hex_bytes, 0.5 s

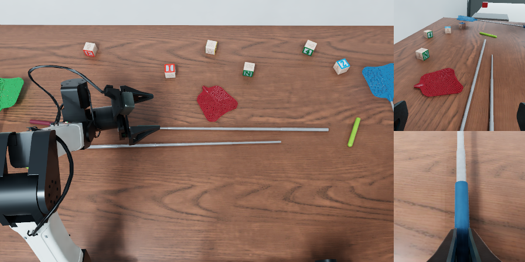R 565 864 150, -9 56 82, 99 -4 14, 11. L -126 762 391, 96 17 23, 24 0 -97, 90. Camera 893, -2 91 41, 100 2 0

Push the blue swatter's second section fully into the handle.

79F8378458107D7815FFF800800800800800800002
